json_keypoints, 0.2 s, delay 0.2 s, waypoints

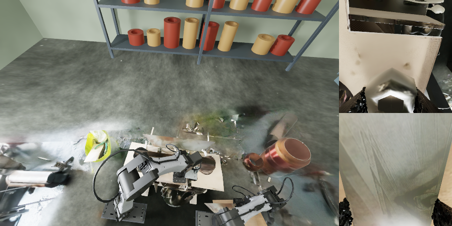R 123 -510 -429, -5 3 -100, -99 -10 5, 74. L 188 -21 21, -1 5 -100, -100 -6 1, 42. Camera -41 27 889, 62 4 -79, 10 -99 3
{"right": {"points": [128.8, -513.7, -309.3, 169.2, -505.4, -431.4, 75.8, -514.6, -426.8]}, "left": {"points": [190.2, -27.4, 140.5, 157.3, -23.0, 21.1, 219.5, -19.5, 20.3]}}

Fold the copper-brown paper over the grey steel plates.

{"right": {"points": [133.8, -521.9, -305.1, 165.1, -518.2, -426.8, 90.9, -524.6, -423.2]}, "left": {"points": [186.9, -29.0, 141.7, 166.7, -27.5, 21.7, 206.4, -26.5, 21.6]}}
